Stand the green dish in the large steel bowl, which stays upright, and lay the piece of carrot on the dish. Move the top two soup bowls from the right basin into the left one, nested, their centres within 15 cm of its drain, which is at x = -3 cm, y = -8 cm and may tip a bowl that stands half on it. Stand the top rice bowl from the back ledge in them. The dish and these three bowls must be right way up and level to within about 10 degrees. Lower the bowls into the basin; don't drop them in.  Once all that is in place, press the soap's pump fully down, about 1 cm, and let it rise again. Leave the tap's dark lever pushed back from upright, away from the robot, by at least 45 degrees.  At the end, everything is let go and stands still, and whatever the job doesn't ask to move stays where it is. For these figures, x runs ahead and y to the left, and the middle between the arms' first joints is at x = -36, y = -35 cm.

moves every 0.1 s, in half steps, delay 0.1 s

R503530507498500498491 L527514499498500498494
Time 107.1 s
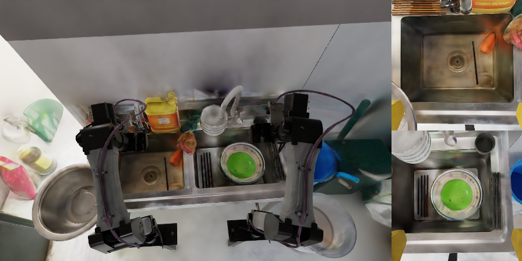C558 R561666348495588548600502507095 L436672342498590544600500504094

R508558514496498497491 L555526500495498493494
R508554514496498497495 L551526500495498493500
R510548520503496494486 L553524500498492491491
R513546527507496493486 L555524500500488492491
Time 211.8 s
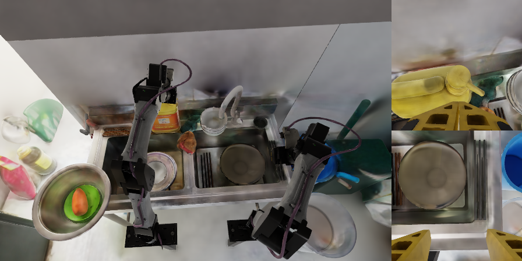C558 R581694340496591541600501507050 L468671402510571570599501485000

hold
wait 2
L500512520498500500500
L503524539496500499500
L504536552492500500500
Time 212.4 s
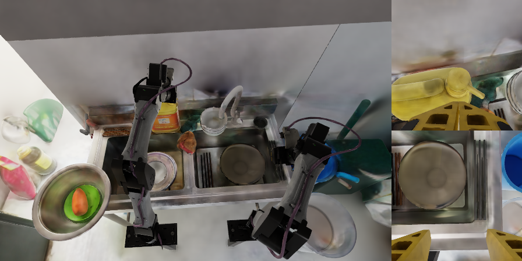C558 R581694340496591541600501507050 L468671406510570570599501485000

L504546552487500502500
L503546527487500502500
L499542504489500502500
L497540483489500502500
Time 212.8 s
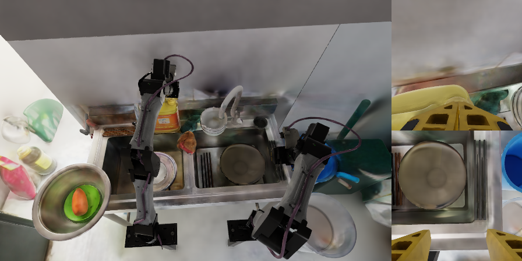C558 R581694340496591541600501507050 L469677414510573568599501485000

L497538481489500502500
L497518483494500501500
L498520479492500500500
L498520479490500500500
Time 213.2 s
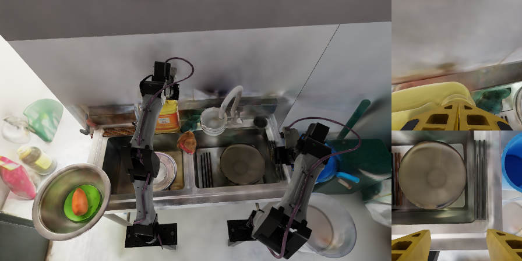C558 R581694340496591541600501507050 L469681414510573567599501485000

L498520479490500500500
L498520477487500502500
L498520477489500502500
L498518479489500502500
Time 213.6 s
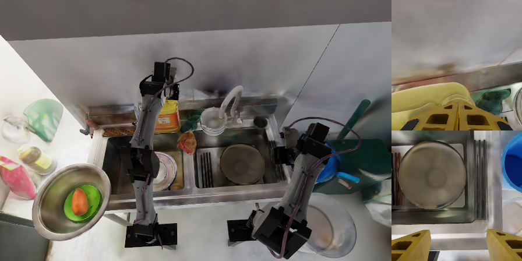C558 R581694340496591541600501507050 L469681414510573568599501485000

L497518481489500502500
L496538481483500503500
L496556477479500504500
L495572473473500503500
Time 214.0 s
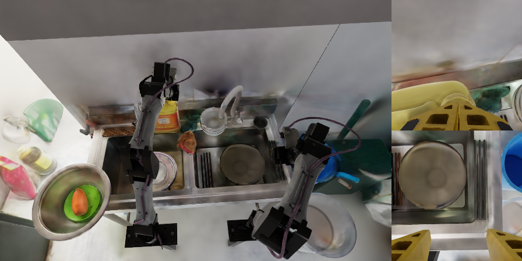C558 R581694340496591541600501507050 L469681413510573567599501485000

L494584468471500505500
L494592466466500506500
L494592466466500506500
L495598462462500505500
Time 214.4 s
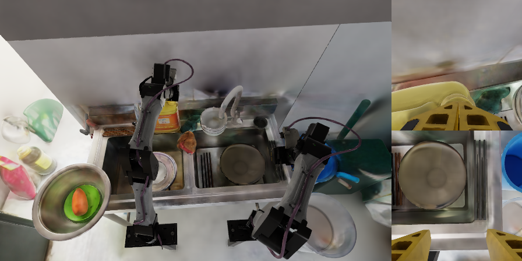C558 R581694340496591541600501507050 L469681413510573568599501484000

L493604460460500505500
L494606458460500507500
L494606456458500506500
L492608456458500506500
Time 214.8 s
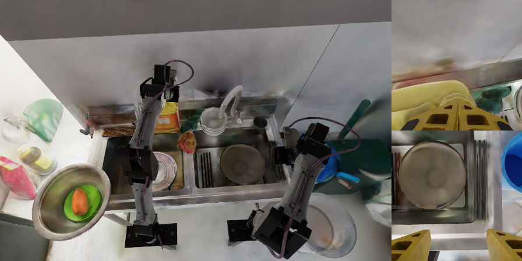C558 R581694340496591541600501507050 L469683413510573567599501484000

L493610454456500506500
L493614452456500506500
L493610452456500506500
L493612452456500506500
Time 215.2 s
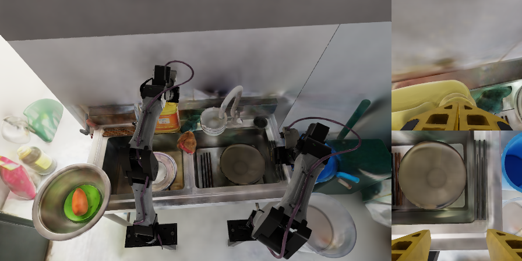C558 R581694340496591541600501507050 L469683413510573568599501484000

L493610452454500507500
L493610452454500507500
L493610452454500507500
L491610451454500507500
L493610452454500507500
L493610452454500507500
L492580456462500505500
L494548458471500505500
L493504464481500503500
L493464470491500502500
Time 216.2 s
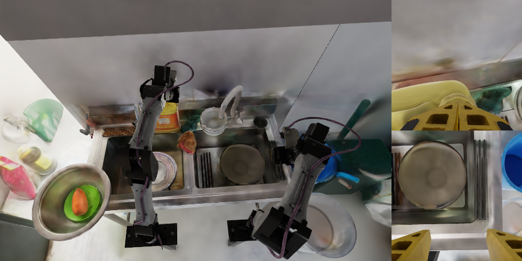C558 R581694340496591541600501507050 L469683413510573568599501484000

L492430476502500500500
L489406484513500498500
L468396496527502497500
L446404494531506496500
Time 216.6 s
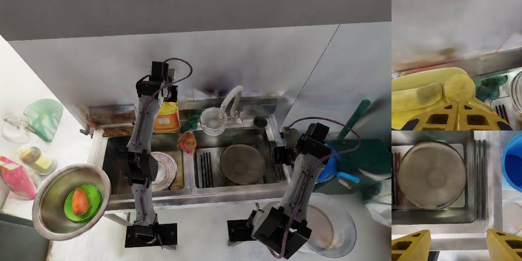C558 R581694340496591541600501507050 L467675407510575566599501484000

L430420483529508495500
L426418480531510496500
L432414483535514497500
L438420484535518497500
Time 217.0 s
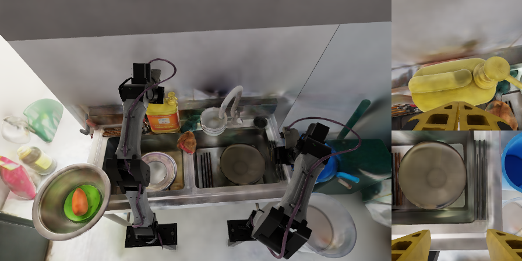C558 R581694340496591541600501507050 L454673401511574566599499485000

L460430494533516498500
L458434494533516498500
L455436491533518498500
L442436485533518498500
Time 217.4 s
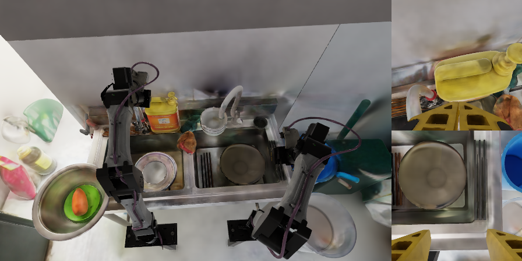C558 R581694340496591541600501507050 L444671396516571568598497481000

L451432493533514500500
L453436491531516500500
L455446489529518499500
L444456483527518497500
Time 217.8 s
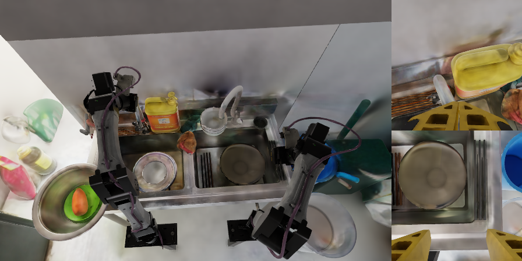C558 R581694340496591541600501507050 L433669392520568570597495478000

L452456487525514499500
L458466488523514496500
L459476488522516492500
L450488484518516489500
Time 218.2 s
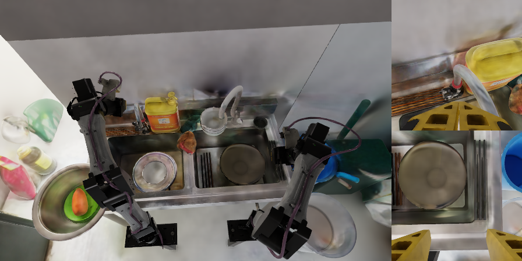C558 R581694340496591541600501507050 L422671387525565572596491474000

L457484492518512493500
L460504498514512490500
L462524505510512488500
L455542504509512485500
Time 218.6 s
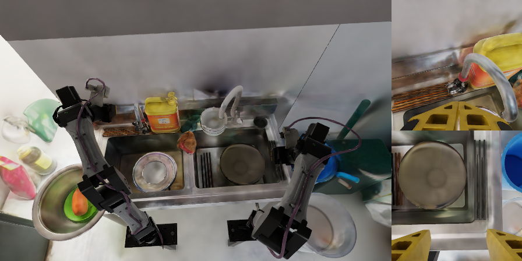C558 R581694340496591541600501507050 L413673383530562572595486473000

L460532505508510489500
L476538510512508492500
L491544517513510494500
L490558519515510497500
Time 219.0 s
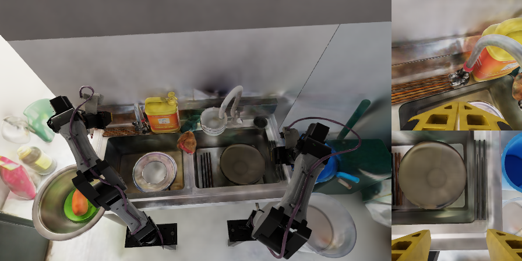C558 R581694340496591541600501507050 L408683381535563570594477474000

L485528524520508502500
L486530530521506506500
L493540535521504506500
L501556537519504506500
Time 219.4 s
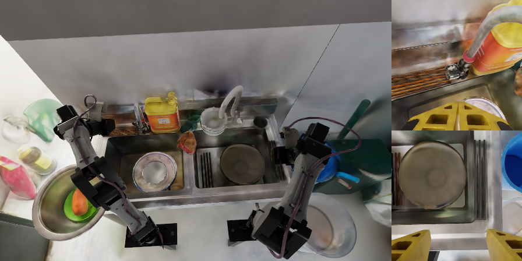C558 R581694340496591541600501507050 L408694380538562568592473473000

L501534539521504508500
L498530542523504508500
L497532546522504510500
L500544543519502508500
